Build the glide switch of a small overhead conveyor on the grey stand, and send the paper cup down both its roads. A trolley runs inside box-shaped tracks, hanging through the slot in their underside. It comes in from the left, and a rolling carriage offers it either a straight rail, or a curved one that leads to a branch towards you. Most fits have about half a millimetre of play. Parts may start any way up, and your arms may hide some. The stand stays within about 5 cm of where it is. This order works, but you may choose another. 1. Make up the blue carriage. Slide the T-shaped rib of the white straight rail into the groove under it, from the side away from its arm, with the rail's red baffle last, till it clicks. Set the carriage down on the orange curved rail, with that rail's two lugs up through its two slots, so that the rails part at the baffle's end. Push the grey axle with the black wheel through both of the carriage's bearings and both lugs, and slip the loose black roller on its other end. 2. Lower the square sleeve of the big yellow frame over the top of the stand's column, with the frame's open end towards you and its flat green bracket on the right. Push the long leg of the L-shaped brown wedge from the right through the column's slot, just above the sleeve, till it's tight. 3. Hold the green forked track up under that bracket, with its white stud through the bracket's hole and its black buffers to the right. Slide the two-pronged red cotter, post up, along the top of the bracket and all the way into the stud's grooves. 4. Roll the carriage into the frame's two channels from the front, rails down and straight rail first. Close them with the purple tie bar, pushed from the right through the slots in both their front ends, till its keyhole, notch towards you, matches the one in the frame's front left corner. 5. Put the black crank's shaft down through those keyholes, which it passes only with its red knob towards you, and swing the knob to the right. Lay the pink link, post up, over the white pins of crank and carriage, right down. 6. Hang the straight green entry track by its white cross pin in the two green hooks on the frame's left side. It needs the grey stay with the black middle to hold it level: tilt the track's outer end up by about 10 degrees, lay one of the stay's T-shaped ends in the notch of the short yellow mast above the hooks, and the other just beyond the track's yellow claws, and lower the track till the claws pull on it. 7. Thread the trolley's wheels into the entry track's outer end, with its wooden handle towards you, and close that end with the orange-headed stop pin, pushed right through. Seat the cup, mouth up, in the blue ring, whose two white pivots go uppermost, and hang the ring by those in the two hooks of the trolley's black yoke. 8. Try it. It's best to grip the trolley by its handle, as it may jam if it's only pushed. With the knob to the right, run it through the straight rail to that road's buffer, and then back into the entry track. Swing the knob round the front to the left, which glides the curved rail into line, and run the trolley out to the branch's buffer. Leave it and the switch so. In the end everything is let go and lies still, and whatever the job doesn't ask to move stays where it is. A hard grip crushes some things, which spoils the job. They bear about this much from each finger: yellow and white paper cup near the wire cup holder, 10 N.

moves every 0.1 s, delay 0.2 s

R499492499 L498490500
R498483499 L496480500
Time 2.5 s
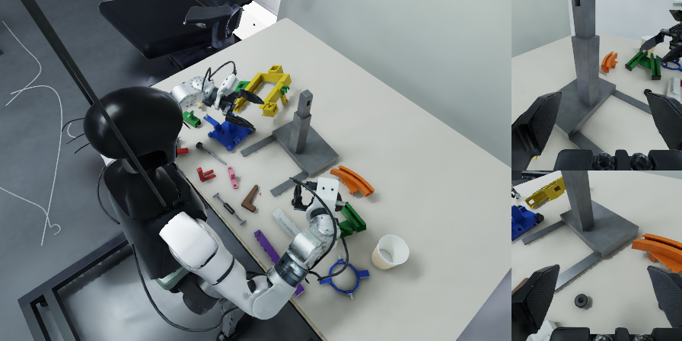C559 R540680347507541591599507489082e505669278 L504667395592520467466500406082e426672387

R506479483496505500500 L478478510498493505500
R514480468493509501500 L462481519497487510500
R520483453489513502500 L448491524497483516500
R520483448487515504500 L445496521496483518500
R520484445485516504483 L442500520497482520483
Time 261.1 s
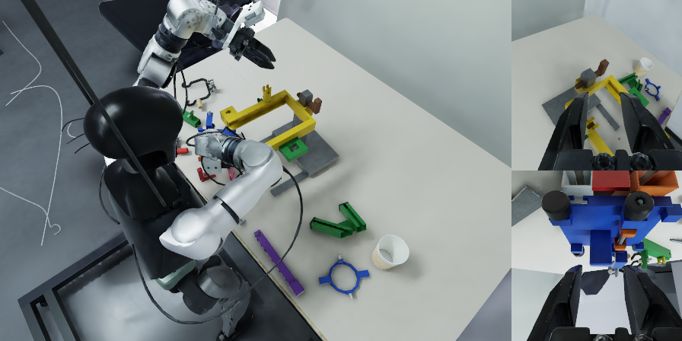C559 R473686392500572570400500500038e504633334 L512623393584550477487478403030e445622390

R500509509
R502510510
R504508509
R502507508
R502507507
R501507506
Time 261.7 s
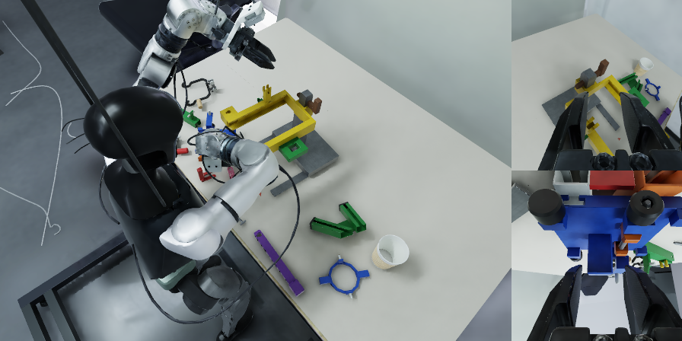C559 R473689396499572570400500499038e502635336 L512623393584550477487478403030e445622390

R502505505
R501505505
R501505505
R500504503
R501502501
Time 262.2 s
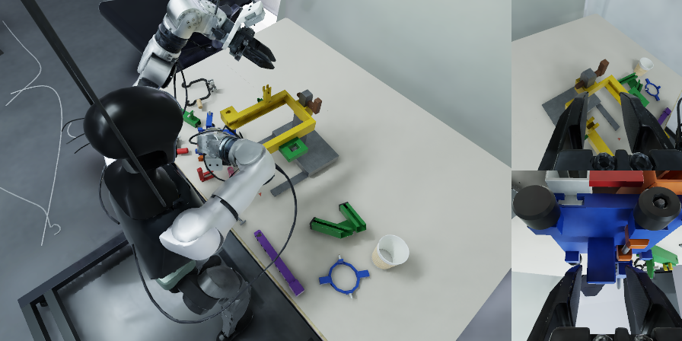C559 R473692398499572570400500499038e500636337 L512623393584550477487478403030e445622390

R501501500501501500462
R501501500500501500462
R500500500500500501476
R500501499500500501476
R500501499500500501476
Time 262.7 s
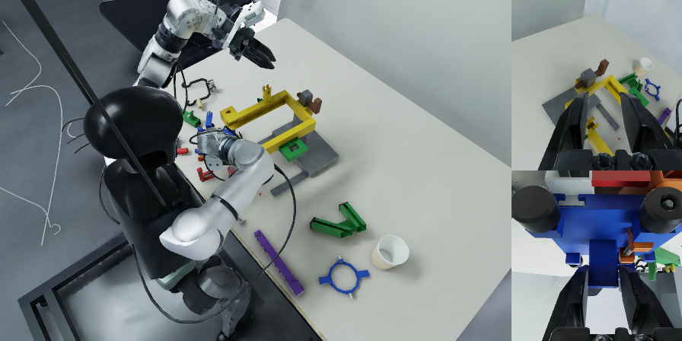C559 R473692399500571570400500500026e500637337 L512623393584550477487478403030e445622390

hold
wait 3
R500498500
R500496500
R500493500
R500489500
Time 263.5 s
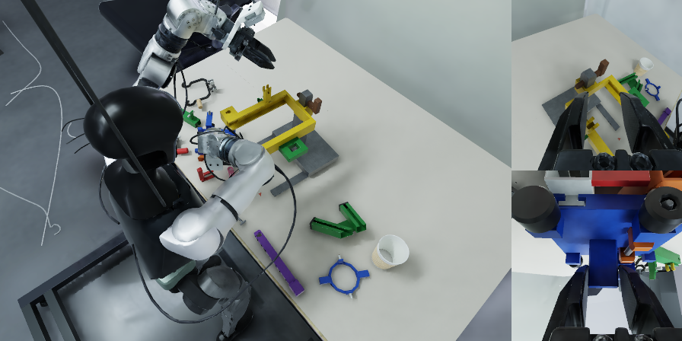C559 R473692399499571570400499500026e500637337 L512623393584550477487478403030e445622390

R498486502
R496484504502499500490
R495483505503498501490
R493484505503497501490
R492485505504497501490
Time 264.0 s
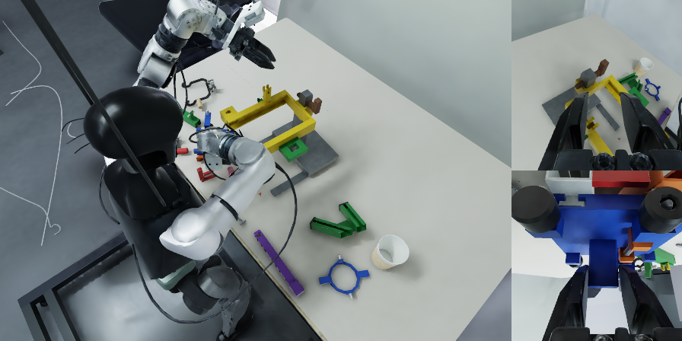C559 R472690398498573569400500497026e500635337 L512623393584550477487478403030e445622390

R490486506504496502490
R490486506504496502490
R491485507505496501490
R491486507505496501490
R490486506505495501490
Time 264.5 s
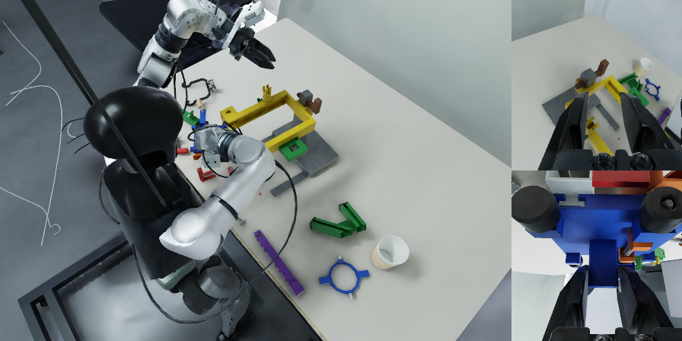C559 R469687398493571570400498492026e500634337 L512623393584550477487478403030e445622390

R489487506504495501490
R489487506504495501490
R490487506504495501490
R491486506505496501490
R491486506505496501490
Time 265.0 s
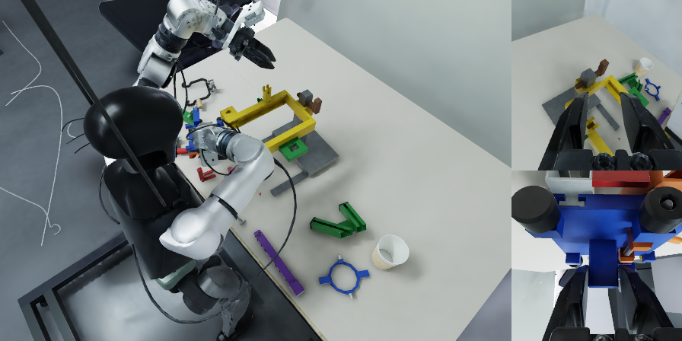C559 R465685399486570570401496485026e500633337 L512623393584550477487478403030e445622390

R491487506505496501490
R489487506505495502490
R489487505505495501490
R487485505505494501490
R485484505505493502490
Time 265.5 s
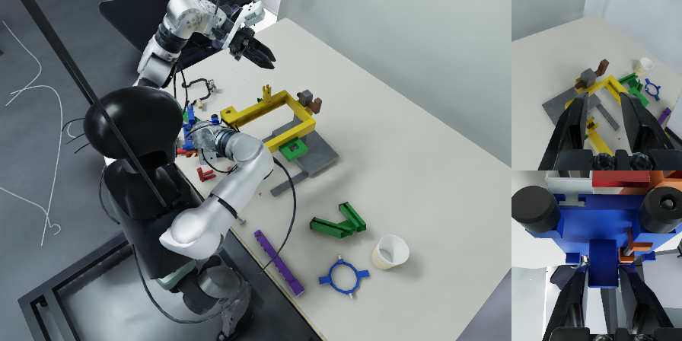C559 R462684399481568571402495478026e499632337 L512623393584550477487478403030e445622390

R475478503507486503490
R467473501509481504490
R473464491507481502490
R484460480504485501490
R501460470501492498490
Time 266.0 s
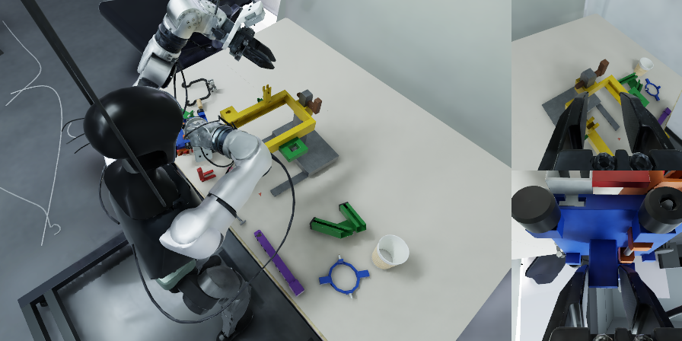C559 R453677398464562569409494458026e500628336 L512623393584550477487478403030e445622390

R507466463498497498490
R515471460497501496490
R516476459496502495490
R517475460498498496490
R520473462499496498490
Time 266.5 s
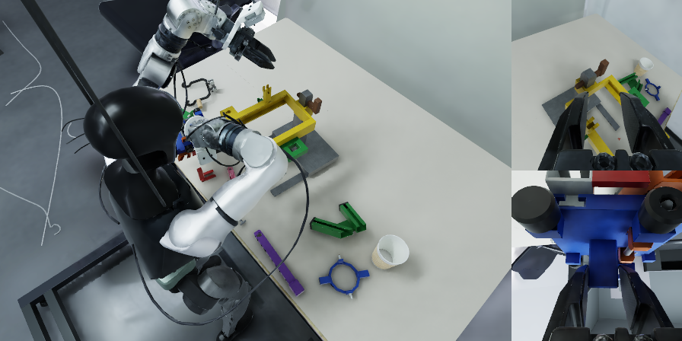C559 R459664383465567566411499455026e506617323 L512623393584550477487478403030e445622390

R520474462499492499490
R520475462499491499490
R520481460498491498490e508501452
R522484459498493496490e505505452
R519490471498494496490
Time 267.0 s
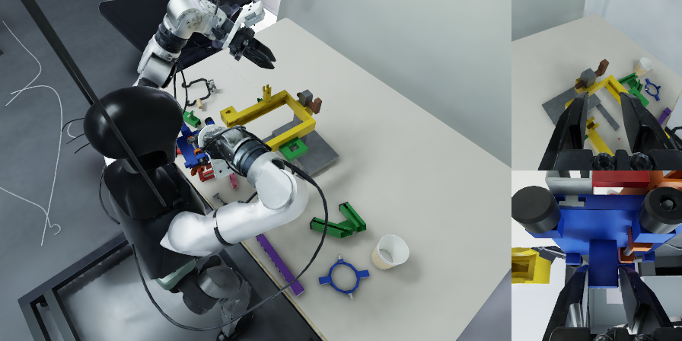C559 R471654366462569561414499449026e512612304 L512623393584550477487478403030e445622390

R517494485499496497490
R510496497
R507494503
R502494504
R502494504
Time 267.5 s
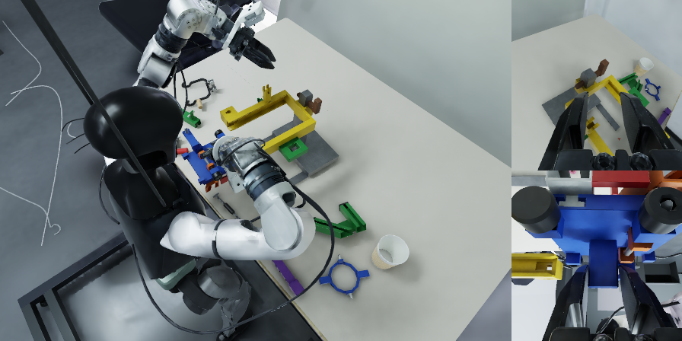C559 R477652357462573556417500444026e513614293 L512623393584550477487478403030e445622390

R501494504
R501494504
R501495504
R500497503
R500498502
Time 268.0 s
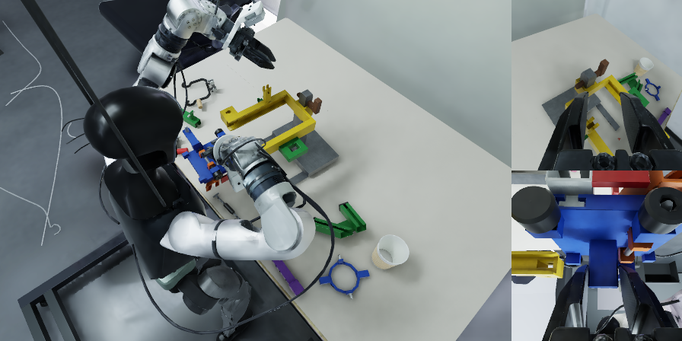C559 R477651358462572557417500444026e513614293 L512623393584550477487478403030e445622390

hold
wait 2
R502500501
R505500503
R507500504
R507501503
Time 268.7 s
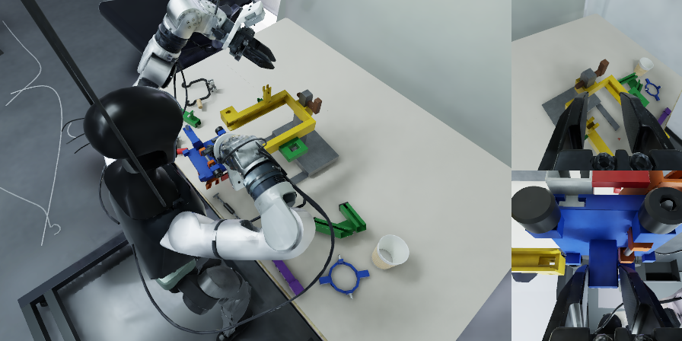C559 R478651358461571558417500444026e513614293 L512623393584550477487478403030e445622390

R505501501
R503502500
R502502500
R501502499
R501502499
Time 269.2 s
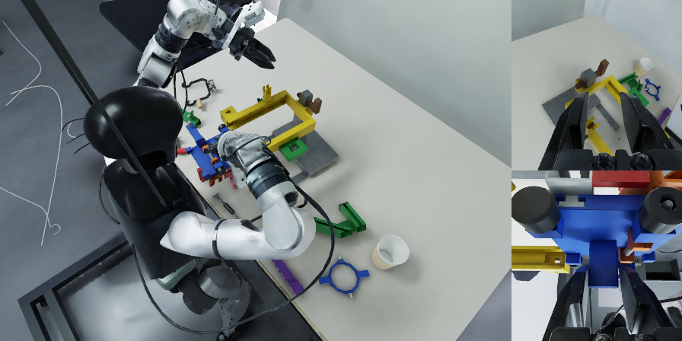C559 R479650360461571559417501444026e513614293 L512623393584550477487478403030e445622390

R501502499
R501502499
hold
hold
hold
R500501500
R500502500500500499490
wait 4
R501500501
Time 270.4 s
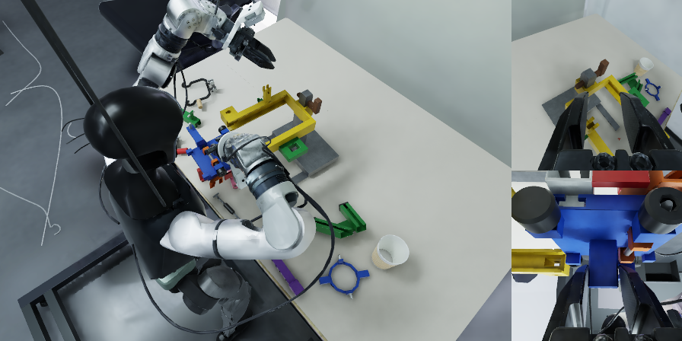C559 R479651359462572558417501444026e513614293 L512623393584550477487478403030e445622390

R501500501501501499490
R502499502
R503499502
R503499502
R504499503
R504500502
R504500502
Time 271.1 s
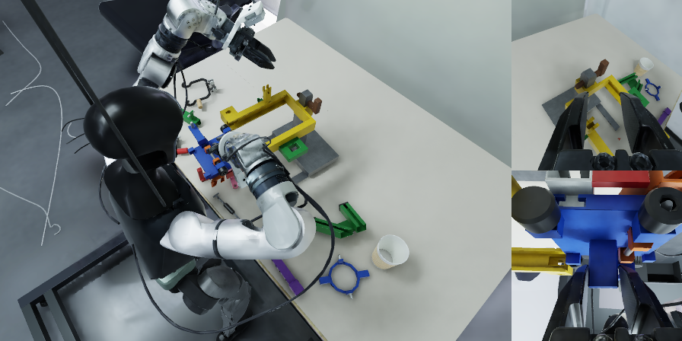C559 R481651360463572559416502445026e513614293 L512623393584550477487478403030e445622390

R505499503
R506499504
R507499504
R508499504
R508499505
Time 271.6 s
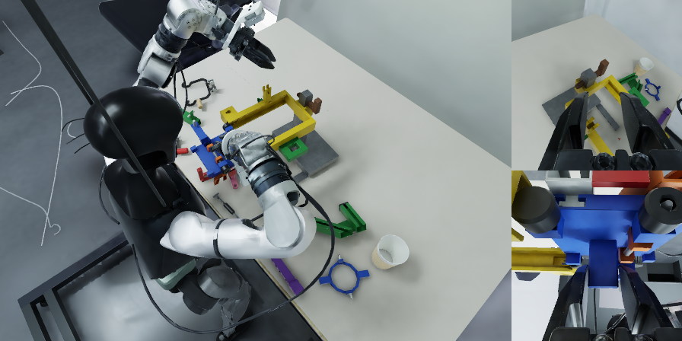C559 R482651361463572559416502445026e513615294 L512623393584550477487478403030e445622390

R509499505
R509499505
R509499505
R507499504
R507499504
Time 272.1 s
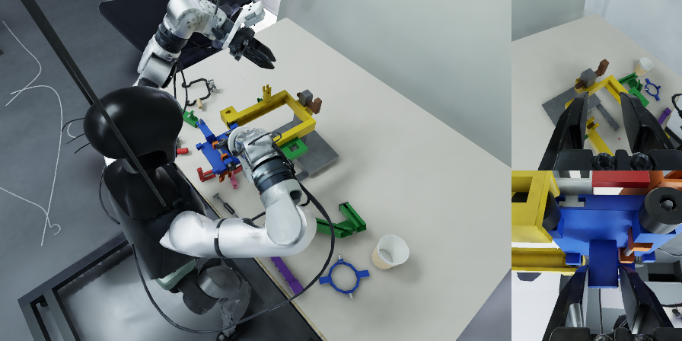C559 R485651363463572559416502445026e514615295 L512623393584550477487478403030e445622390

R507499504
R508499505
R508499505
R508499505
R508499504
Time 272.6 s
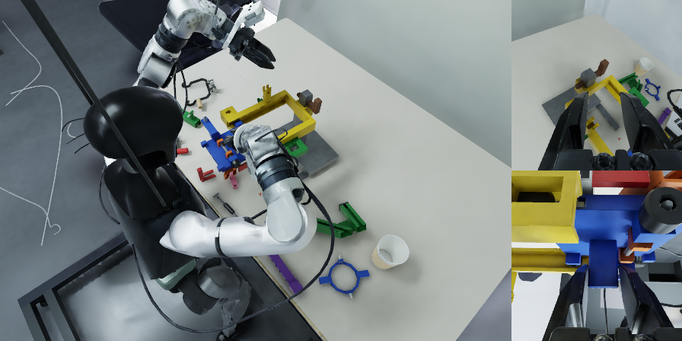C559 R488651365463572559416502445026e514616296 L512623393584550477487478403030e445622390

R507499504
R507499504
R507499504
R508499504
R508499504
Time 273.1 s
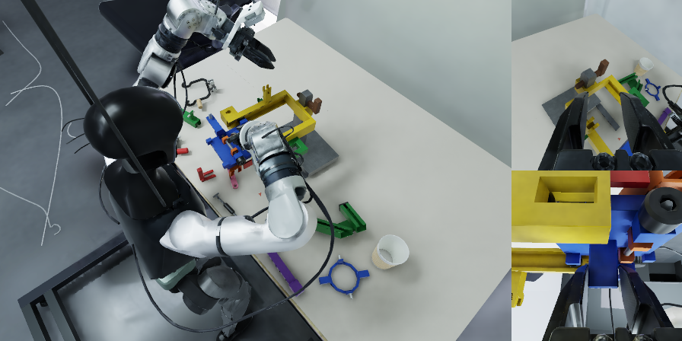C559 R491651367463572559416502445026e515616297 L512623393584550477487478403030e445622390

R508499505
R508499505
R507499504
R507499504
R507499504
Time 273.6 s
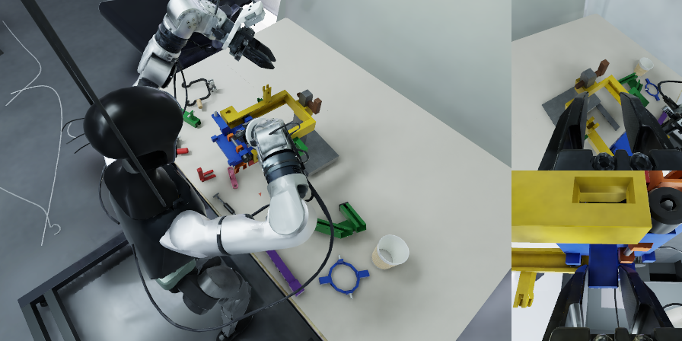C559 R494651369463572559416502445026e515617299 L512623393584550477487478403030e445622390

R507499504
R507499504
R508499504
R508499505
R507499504
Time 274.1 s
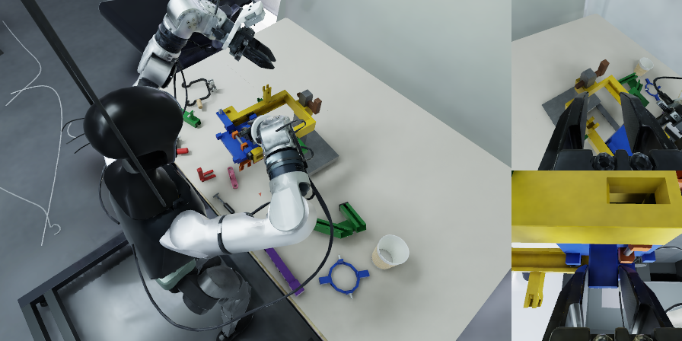C559 R497651371463571559416502445026e515617300 L512623393584550477487478403030e445622390

R507499504
R507499504
R507499504
R508499505
R508499505
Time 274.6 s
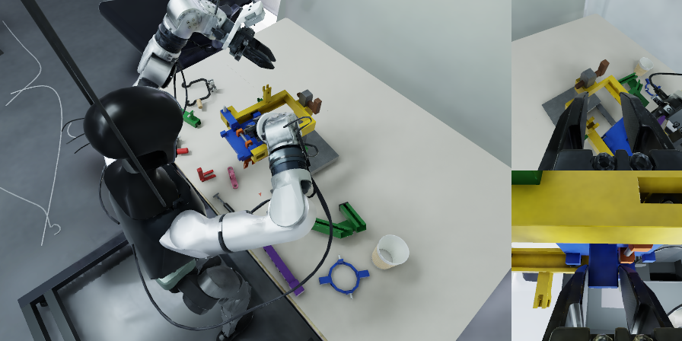C559 R500651373462571559417501445026e515617302 L512623393584550477487478403030e445622390

R508499505
R507499504
R506499504
R507499504
R507499504
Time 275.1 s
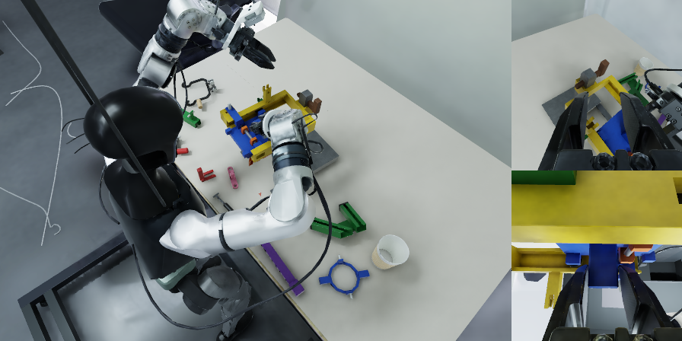C559 R503651375462571559417501445026e515618304 L512623393584550477487478403030e445622390

R508499504
R508499504
R508499505
R507499504
R506499504
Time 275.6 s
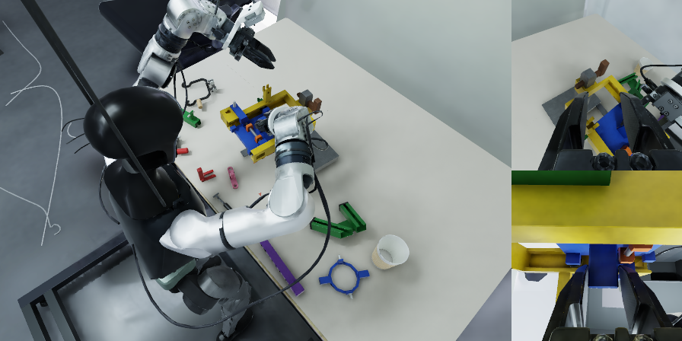C559 R506651377462571559417501445026e515618306 L512623393584550477487478403030e445622390

R506499504e496493505
R507499504e495493506
R500500500
R500500500
hold
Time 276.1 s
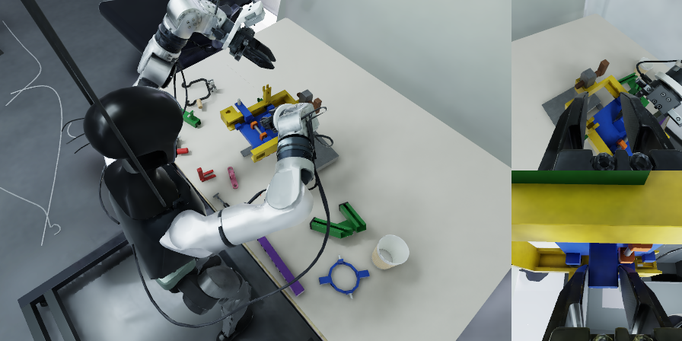C559 R508651378462571559417502445026e514617307 L512623393584550477487478403030e445622390

hold
hold
hold
hold
hold
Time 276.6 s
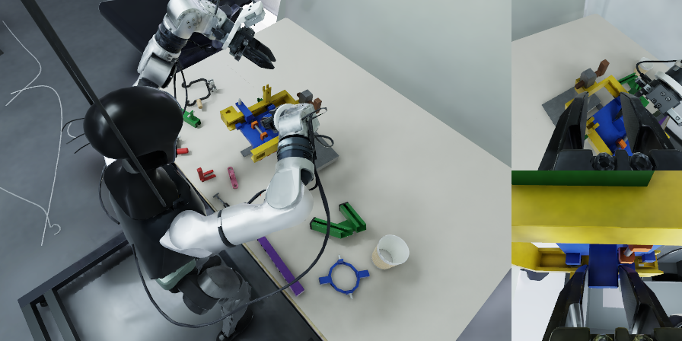C559 R508651378463571559416502445026e514617307 L512623393584550477487478403030e445622390

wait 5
R499499500
R499498500501499500490
R499498500
R499498501
R500498501
R500498501
hold
R500498501
hold
hold
hold
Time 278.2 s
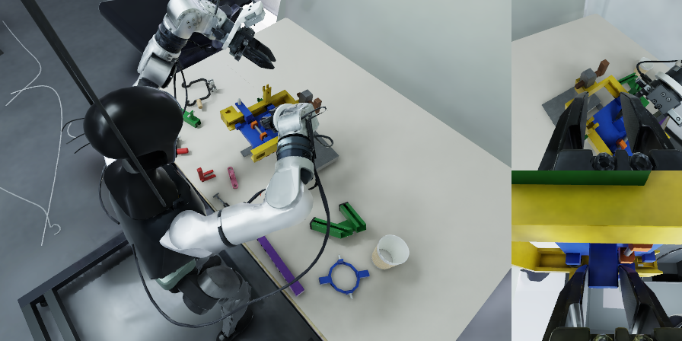C559 R508650378463571559416502445026e514616307 L512623393584550477487478403030e445622390

R501499501
R502499501
R504499502
R505499503
R506499504
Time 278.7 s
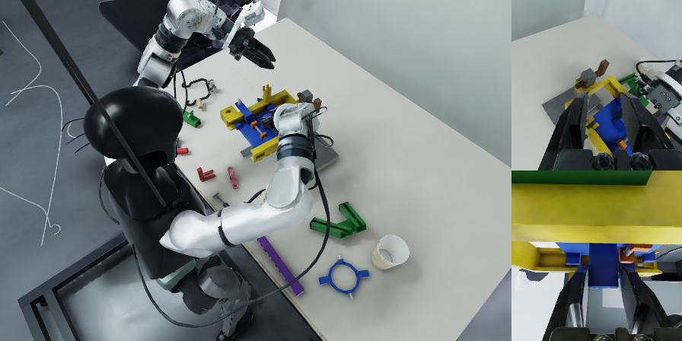C559 R508650378462571559417501445026e514617308 L512623393584550477487478403030e445622390

R507499505
R507499505
R505499503e496495504
R503499502e496493502
hold
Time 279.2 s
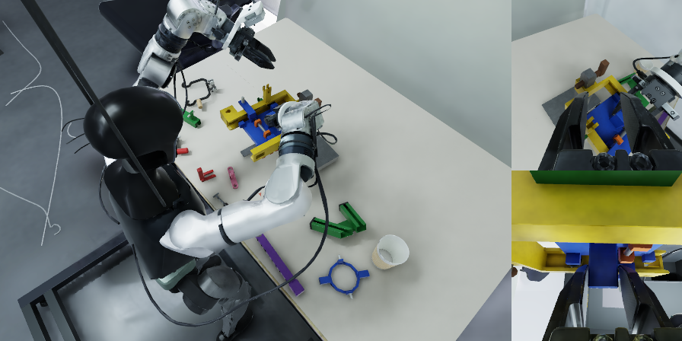C559 R511650380462571559417502444026e514617309 L512623393584550477487478403030e445622390

hold
hold
hold
hold
R500499500500500500514
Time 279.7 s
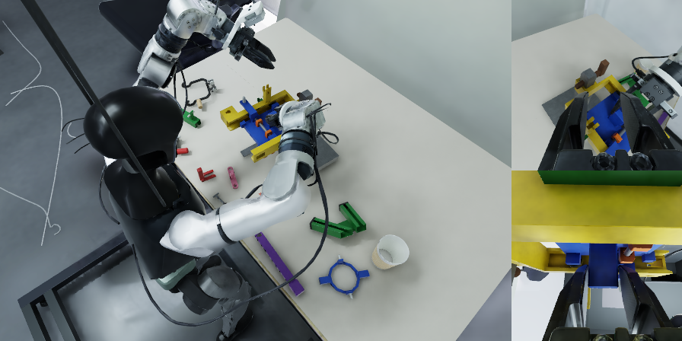C559 R511650380462571559417502445026e513616310 L512623393584550477487478403030e445622390

R500499500500500500512
R500499500500500500510
R501504498
R501504498
R501504498
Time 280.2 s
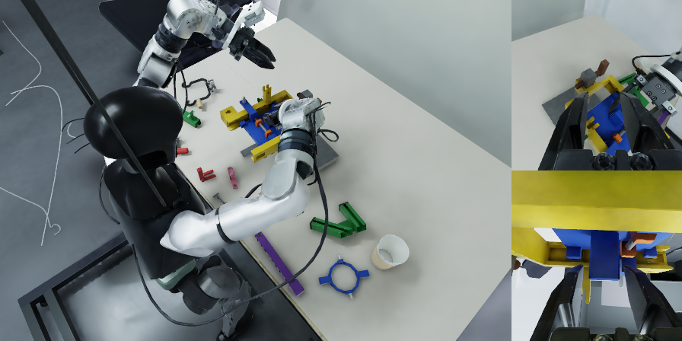C559 R511649381462571560417503444036e513615310 L512623393584550477487478403030e445622390

R501503499
hold
hold
hold
R501498498 L494511504499500501500
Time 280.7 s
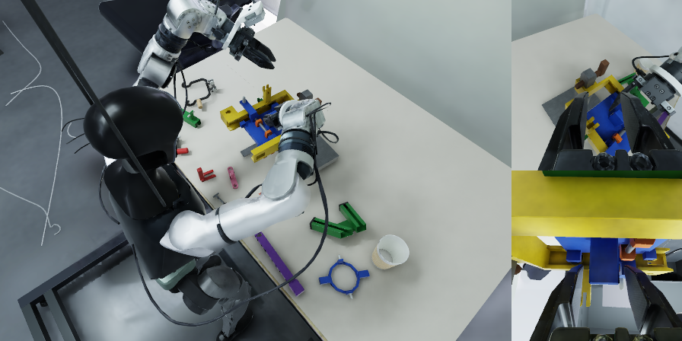C559 R511650380462571559417502445036e513615310 L512623393584550477487478403030e443624391

R503496496 L488522509498499501500
R505494491 L477534513498498501500
R507492488 L471538513499497500500
R507491487 L466536515501496499500
R505491487 L466535513503496499500e453525504
R503490490502501503500 L466531515504495498500e450518498
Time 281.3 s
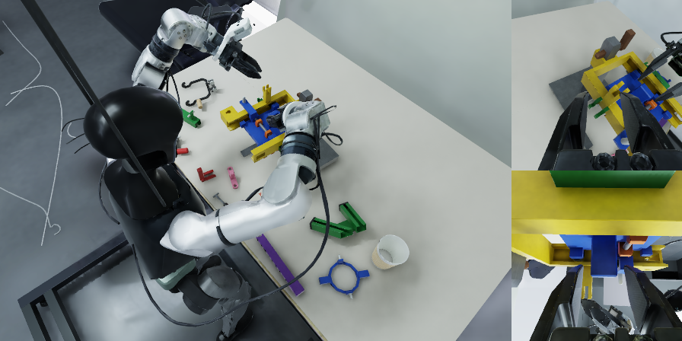C559 R513647377462570560416502445036e513615307 L502641402582554482496473404030e433634395

R501490493505502506500 L466534515504495499500
R498490498508503509500 L469536511503497500500
R496489501510503511500 L468533512505496499500
R495488503511503511500 L472531502507500498500
R496486502512504511500 L476525495510503496500
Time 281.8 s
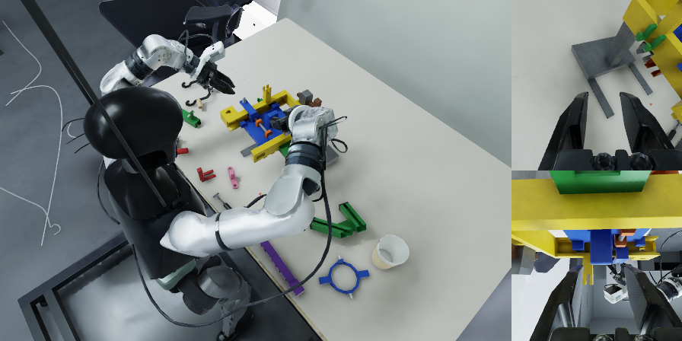C559 R514643374459563566414498449036e514615302 L484663411580560492509475404030e413642393

R497485502512504511500 L493512471512512492500
R498484501512505511500 L507499454514517489500
R499481500512506512500 L518486441514520486500
R501479498513507513500 L517487438512519487500
R507472494517512518500 L512490444508516490500
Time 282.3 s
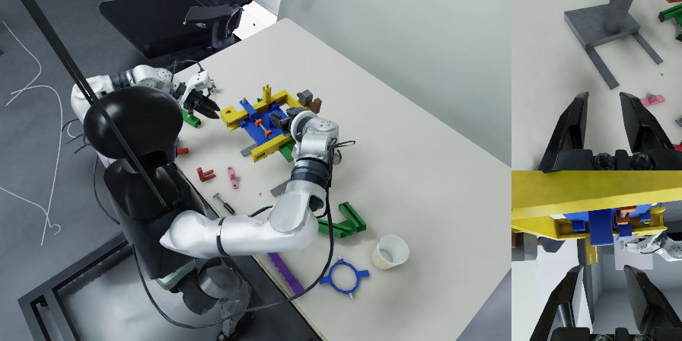C559 R515638374457544579411492456036e515618295 L477676398581557488496485401030e400643387

R513465489520517522500 L507496450504513493500
R517460483521521525500 L504500458501510494500
R519460479519522525500 L504502461498509495500
R522464474516525525500 L503505462494508496500
R522468471513526525500 L503505462492508496500
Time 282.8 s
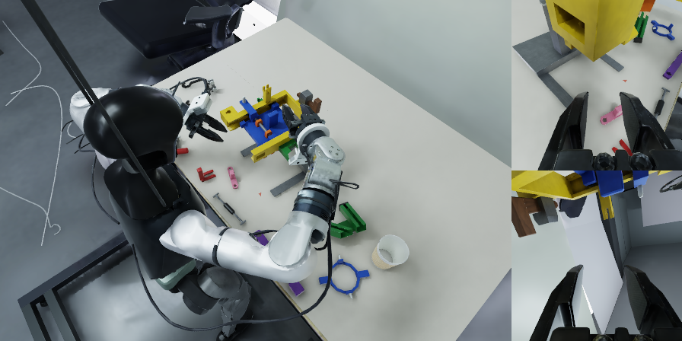C559 R524625368476510597406473480036e514621283 L481673377585547474475491403030e398649385

R527471476513523527500 L504505462489507496500
R532469481517521527500 L505505462488507497500
R541471482520520527500 L505504462486507497500
R547474478520521528500 L505505462484508497500
R551482474519522529500 L505505461483508498500
